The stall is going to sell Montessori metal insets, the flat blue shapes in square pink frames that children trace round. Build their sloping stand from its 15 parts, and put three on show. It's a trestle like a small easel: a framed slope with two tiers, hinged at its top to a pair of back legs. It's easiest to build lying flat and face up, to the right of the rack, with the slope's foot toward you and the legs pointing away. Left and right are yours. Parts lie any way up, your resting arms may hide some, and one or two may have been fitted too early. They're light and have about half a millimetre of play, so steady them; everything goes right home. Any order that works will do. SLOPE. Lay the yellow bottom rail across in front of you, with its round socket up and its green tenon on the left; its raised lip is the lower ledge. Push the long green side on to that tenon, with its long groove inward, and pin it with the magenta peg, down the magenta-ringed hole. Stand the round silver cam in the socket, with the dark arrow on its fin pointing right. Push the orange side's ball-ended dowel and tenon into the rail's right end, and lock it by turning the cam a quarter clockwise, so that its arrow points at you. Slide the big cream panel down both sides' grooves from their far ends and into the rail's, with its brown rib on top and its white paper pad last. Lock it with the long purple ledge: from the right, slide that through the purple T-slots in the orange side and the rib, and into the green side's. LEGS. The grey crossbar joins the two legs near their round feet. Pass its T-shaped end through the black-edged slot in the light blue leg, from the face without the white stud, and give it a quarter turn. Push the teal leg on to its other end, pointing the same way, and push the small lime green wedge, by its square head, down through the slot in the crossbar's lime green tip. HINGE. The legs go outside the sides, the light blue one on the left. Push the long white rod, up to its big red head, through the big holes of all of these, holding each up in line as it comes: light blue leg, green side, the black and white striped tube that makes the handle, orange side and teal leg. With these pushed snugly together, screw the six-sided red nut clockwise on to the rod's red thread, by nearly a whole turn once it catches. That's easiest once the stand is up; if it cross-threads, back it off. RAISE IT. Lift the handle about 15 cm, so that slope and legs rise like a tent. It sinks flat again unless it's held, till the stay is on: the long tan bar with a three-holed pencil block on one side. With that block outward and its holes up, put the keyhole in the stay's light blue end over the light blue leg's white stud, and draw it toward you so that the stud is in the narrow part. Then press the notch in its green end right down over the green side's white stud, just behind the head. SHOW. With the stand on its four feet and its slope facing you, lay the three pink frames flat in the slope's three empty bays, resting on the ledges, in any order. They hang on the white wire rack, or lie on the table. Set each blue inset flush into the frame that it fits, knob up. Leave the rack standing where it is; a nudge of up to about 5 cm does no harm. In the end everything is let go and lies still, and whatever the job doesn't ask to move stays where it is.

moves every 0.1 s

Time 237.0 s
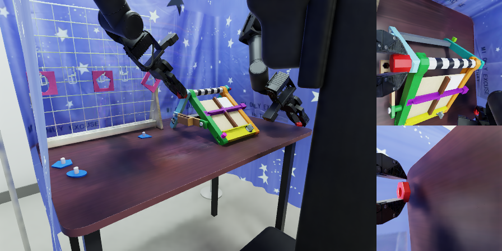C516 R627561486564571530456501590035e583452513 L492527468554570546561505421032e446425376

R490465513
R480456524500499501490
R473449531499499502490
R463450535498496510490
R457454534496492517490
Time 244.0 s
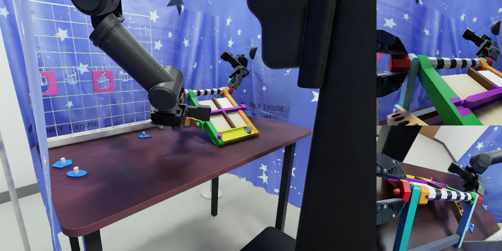C516 R549528505462548421447559561036e634449515 L491526468513487598490599514032e450462380

hold
hold
hold
R501499499499500500526 L500500500500500500527
R501499500500500500526 L500500500500500500527
R500500500500500500523 L500500500500500500524
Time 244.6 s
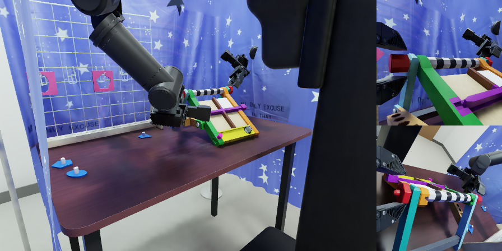C516 R549527504462547420447560560054e634450514 L491526468513487598490598514051e450462380

R500501501500501500511 L500500500500500500510
hold
hold
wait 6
R500500501504500502500 L500500500498500498500
R500500501508500504500 L500500500495500497500
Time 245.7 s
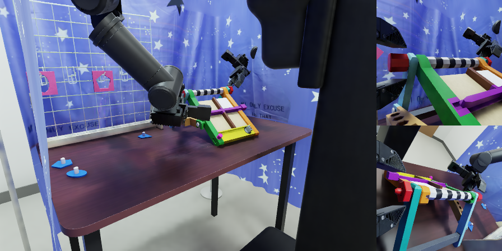C516 R549528505461550423447556563060e637449513 L491526468513489599491599512057e449460380

R500499500515500509500 L499499500490500493500
R499498500521500513500 L498499500485501489500
R500497498527500517500 L498497500481501487500
R499497498531500520500 L497496500479501485500
R501497496534501522500 L498493501477501483500
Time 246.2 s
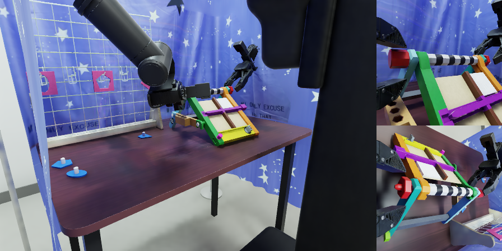C516 R547528507442567454439502579060e654444505 L491528468516521597514596477057e446445374

R503499495536501523500 L497493502475501482500
R504500492537501524500 L497491503475501481500
R503501492538502525500 L497491503475501481500
R503501491536502525500 L496492504475501481500
R503502491534502525500 L495493504476500481500e502481499
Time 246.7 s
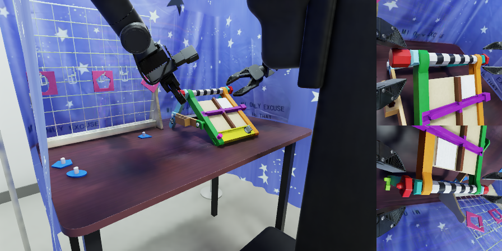C516 R547526509411546503462424552061e666442495 L491528467532557575544562435057e446428369

R503504492532502523500 L496493504478500483500e501486506
R503505490529501521500 L498494504479501484500
R502506491525500517500 L499496504483501486500
R501507492521500514500 L498496504486500489500
R500506494514500510500e490526502 L499499501489500492500
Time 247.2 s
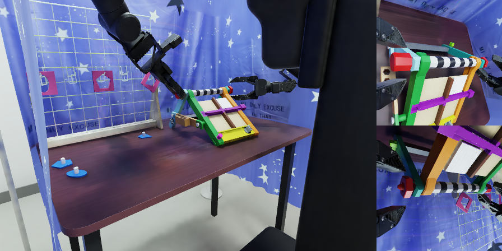C516 R547526508402507519495400508061e659451499 L490527467549569553555523420057e447423374

R500506494508500506500e496521497 L500498502494501495500
R502504497504501503500 L501499501497501497500
R500503496 L501498501
L502498500
L502498500
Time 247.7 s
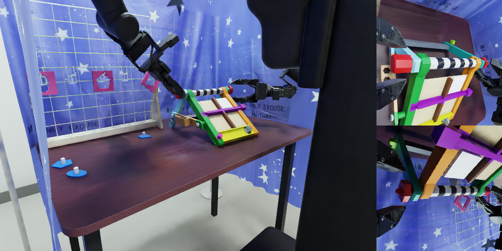C516 R548527507402502520499400502061e658456499 L490527467551570550555518419057e447422377

L502498500
L502498500
hold
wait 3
R500500500500500500460 L500500500500500500460
R500500500500500500460 L500500500500500500460
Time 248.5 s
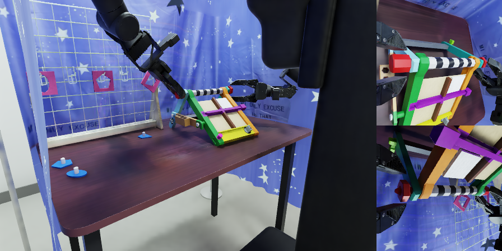C516 R547527507402502520499400502046e658456499 L490527467552570550555518418040e447422377

R500500500500500500460 L500500500500500500460
R500500500500500500462 L500500500500500500470
R500500500500500500462 L500500500500500500470
R500500500500500500462 L500500500500500500470
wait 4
R500500500498500499490 L500500500501500501490
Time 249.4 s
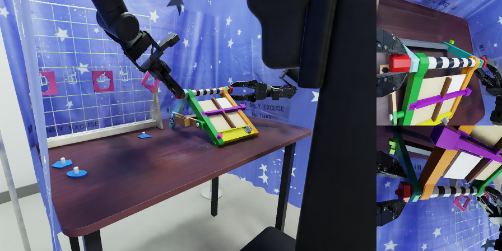C516 R547527507402502520498400502039e658456499 L490527467552570550555518418032e447422376

R500500500496500498490 L500500500503500502490
R500500500492500495490 L500500500505500503490
R500500500489500493490 L500500500507500505490
R500499500486500491490 L500500500509500506490
R499499500484500489490 L500500500511500507490
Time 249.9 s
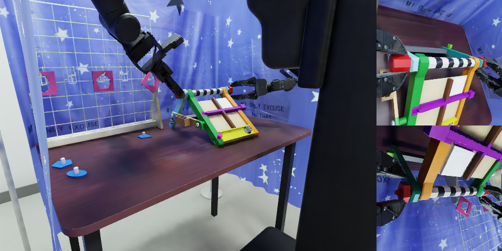C516 R547528507403518518486403521039e662450497 L490527468546567558553533421032e446424373

R499499500481499487490 L500500500513500509490
R500499500478499485490 L500500500514499510490
R500498499476500484490 L500501499515499510490
R500498498476500484490 L500501499516500511490
R500498498474499483490 L500501499518500511490
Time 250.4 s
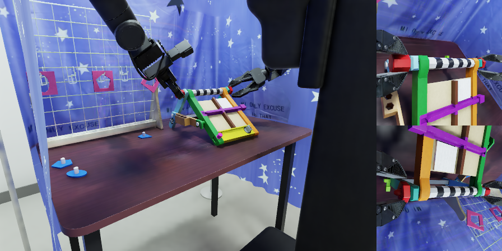C516 R547529506413550503461429559039e666441495 L490526468534555576543563435032e446428368

R500499498472499481490 L500501499518500512490
R499498499472499481490 L500501498518499512490
R499499499472499481490 L500501499519499512490
R499499499472499481490 L500501499519499512490
R499499499472499480490 L500501500519500513490
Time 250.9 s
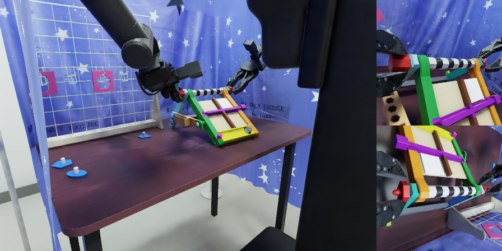C516 R548528504436570468445487582039e661442499 L490526468524532592525589463032e446437368

R500500499472500480490 L500501500519500513490
R499500500472500481490 L500501500519500513490
R499500500473500482490e466526519 L500501500519500512490
R499500500474500482490e464528516 L500501500518500511490
R499501499475501484490 L499501500516500511490
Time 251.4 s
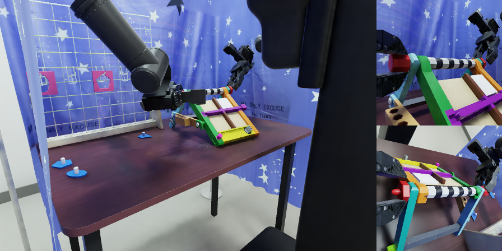C516 R548528503460563433450546573039e644452509 L490526468520504598503600495032e447450375

R499501500477501485490 L499500501515500511490
R499500500480500486490 L500500501514500510490
R499500500482500487490 L500500500513499508490
R499500500485500490490 L499500500511499507490
R500501500488500492490 L500500501509500506490
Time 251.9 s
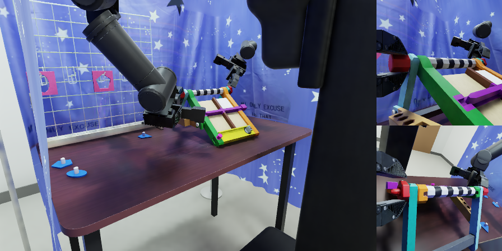C516 R548527503472545415463577552039e627459514 L490526468520485597489598517032e449460379

R500501500492500494490 L500500501506500504490
R500501501495500496490 L500500501504500503490
R501501500497500498490 Le501505494
Le501502493
hold
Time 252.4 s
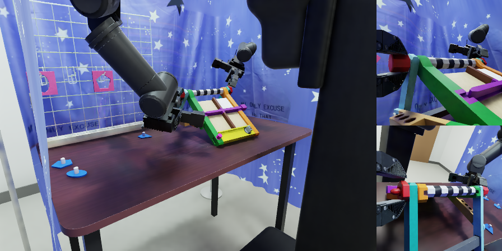C516 R548527503474540412467582547039e623460515 L490526468521481596485596522032e450464379

hold
hold
R500500500500500500522 L499499500500500500527
R500500500500500500522 L499499500500500500527
R500500500500500500520 L499500500500500500524
R500499500500500500509 L500500500500500500510
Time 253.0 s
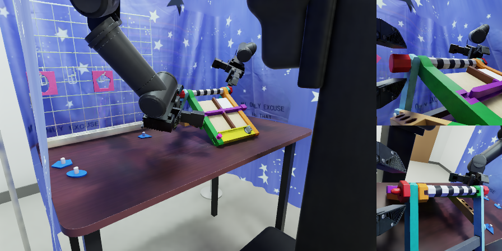C516 R548527503474540412468582547059e623460515 L490526468521481596485596522056e450463378

hold
hold
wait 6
R500500500503500502500 L500500500496500497500
R500501500506500504500 L500500500492500495500
R500500500512500509500 L499499500486500490500
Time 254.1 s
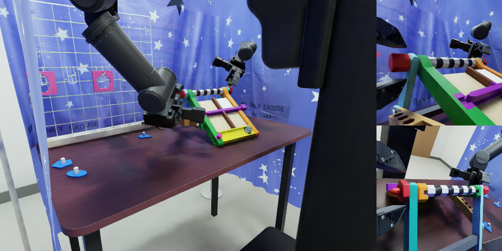C516 R547528503472546415464577553060e627459514 L490526468520489597491599513057e449459376

R500500500516501512500 L498499500481500487500
R501499500518501513500 L498496500478500485500
R502500499519500514500 L498495501476500483500
R502499497518499513500 L498493502478500484500
R503500498517500512500 L497493502480500486500
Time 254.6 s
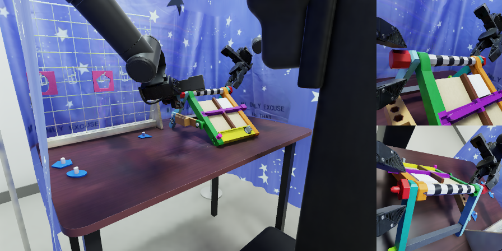C516 R547528504458563435450544575060e643453510 L490528467523526594520593470057e446443367

R502500498513500509500 L497494502485500490500
R503501498508500506500 L497494502491500493500
R501501498504499503500 L498497501496500496500
R502501499 L498498501
hold
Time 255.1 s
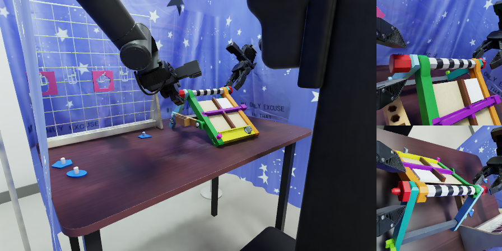C516 R548528504454566441447532579060e649450507 L490526468526535590528587459057e446437364

hold
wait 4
R500500500500500500460 L500500500500500500460
R500500500500500500460 L500500500500500500460
R500500500500500500460 L500500500500500500460
R500500500500500500466 L500500500500500500470
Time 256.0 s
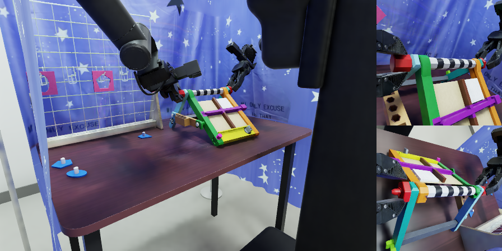C516 R548528504454566441447532578035e649450507 L490526468525535590528587459032e446437364

R499500500500500500466 L500500500500500501470
R499500500500501500466 L500500500500500501470
hold
hold
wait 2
R500500500498500499490 L500500500502500501490
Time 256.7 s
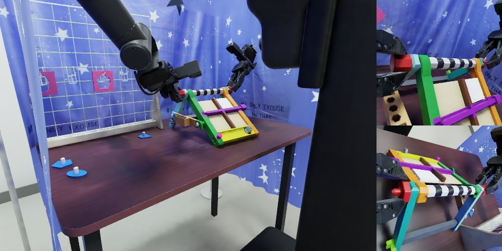C516 R548528503453566441448533579035e649451507 L490526468525535590527587459032e446438364

R500500500496500498490 L500500500504500503490
R500500500493500495490 L500500501509500506490
R500500499490500493490 L500500501513500508490
R499500499487500491490 L500500500516500510490
R500500499485500490490 L500500500518500511490
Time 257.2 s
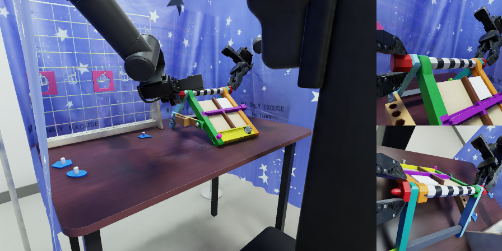C516 R548528503461560431452551571035e642454510 L489526468522518596514597479032e446444368

R500500500484500490490 L500500500519500512490
R500500500484500489490 L501500500520500513490
R499501500484500489490 L501501500519500513490
R499501500485500489490 L501501500518500512490
R500501500487500490490 L500501500516500511490
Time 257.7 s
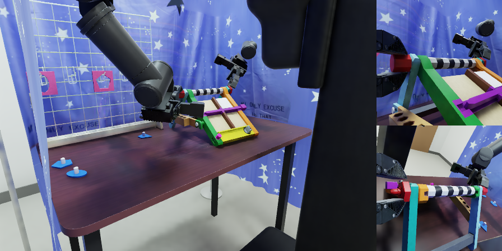C516 R548527503471544415464577553035e628459514 L490525468521490597491599512032e448458376

R500501500488500492490 L500501500515500509490
R500501500492500494490 L501501500511500507490
R500501501495500496490 L501501500507500505490
R500500500497499498490 L501500500503500502490
hold
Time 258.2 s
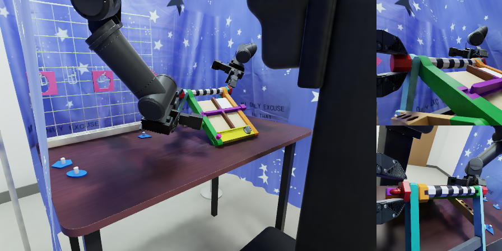C516 R547527503474537411470585544035e621461515 L489526468522478595483595526032e451465379

hold
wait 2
R501500500500500500526 L501500500500500500527
R501500500500500500526 L500500500500500500527
R500500500500500500524 L501500500500500500524
R500500500500500500511 L501500500500500500510
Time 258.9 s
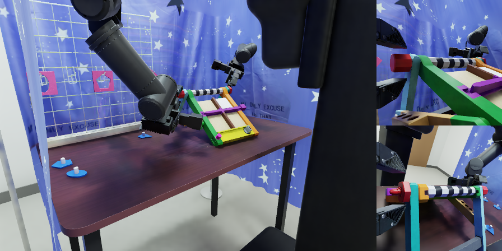C516 R547527503474537411470585544059e621461515 L489526468522479595482595526056e451465379

hold
hold
hold
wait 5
R503497508 L498501492500500500540
R505494515 L496503483500500500540
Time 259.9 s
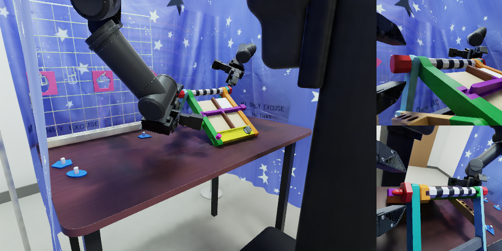C516 R548526504474537411470585543060e622461515 L489525466522478595482595526075e451464377

R504488517 L493506478499500500532
R503482514502500501500 L491506478499500500515
R505481505509498508500 L479500483495498505505e496485471
R507482496516495514500 L468496487491496509500e494472464
R511487487524490521500 L448488485487492513500
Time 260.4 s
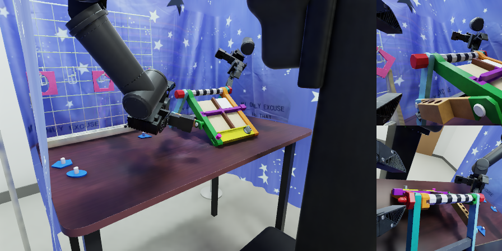C516 R551519507473548417456570555060e631455514 L479526457521490597473595515098e450457365

R513494483529486526500 L439485482483492517500
R518497480533481527500 L435481482484492518500
R513498486520488515500 L450483488490494513500
R512497484521487515500 L456484492491495512500e504464486
R507500491517490511500 L457486491490495512500e495453512
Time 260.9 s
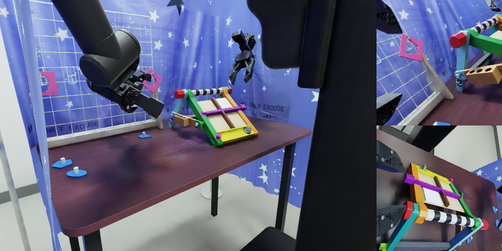C516 R557518500469573438423519561060e653445505 L455521450509519598450586488098e452435346

R513497484520485512500 L434481481482494519500
R513498484532478518500 L415479474476492525500
R517497479532475515500 L408475472473493528500
R516498480528477511500 L411477472473494526500e517435547
R510498485520483508500 L416478474475495524500e517452549
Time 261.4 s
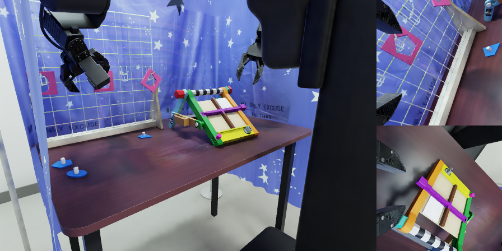C516 R563517494467589469407474526060e665436496 L413512437481557580425544450098e456400365

R508499488513489504500 L422482475475496523500
R504500494506495502500 L434486478478496519500
R502500496 L443487481482497516500
L461491486487498511500
L474494490491498507500
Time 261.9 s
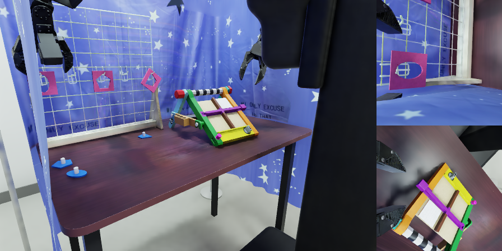C516 R564517492466590474406470517060e667433493 L385505429458571557421503438098e460392382

L488498495496499503500
L496499498
hold
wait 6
L497503502499503498500
L494506505497505497500
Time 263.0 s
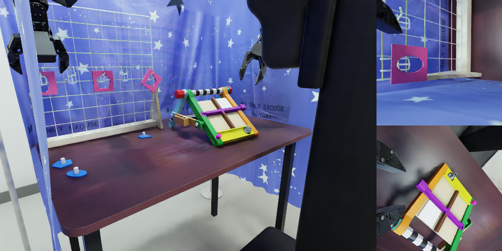C516 R564517492466590474406470517060e667433493 L382505428459573555420501440098e460392384

L492509507498504498500
L493511510
L497509506
L500504502
hold
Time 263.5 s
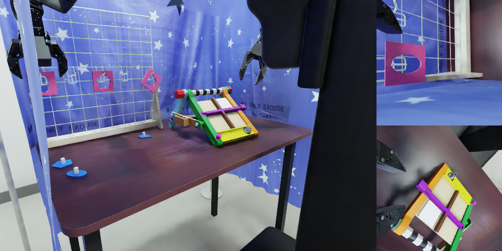C516 R564517492466590474406470517060e667433493 L380508431462574556418501442098e458396386

hold
hold
L499500500500499500460
L499500500500499500460
L500500501500500500460
L500500500499500500460
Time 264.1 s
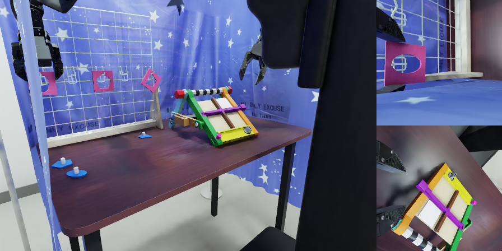C516 R564517492466590474406470517060e667433493 L380508431461574555419501442076e458396386

L500500500499500500460
L500500500500500500460
hold
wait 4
L501494499
L502488498
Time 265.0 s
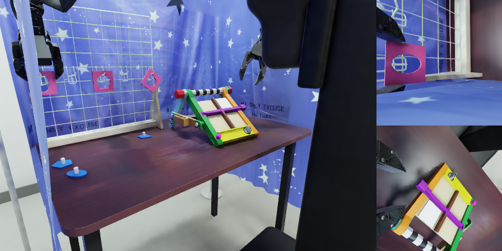C516 R564517491466590474406470517060e667433493 L380507431462574555419501442076e459395385

L509487488
L517491478
L518495475
L514496478
L507497488
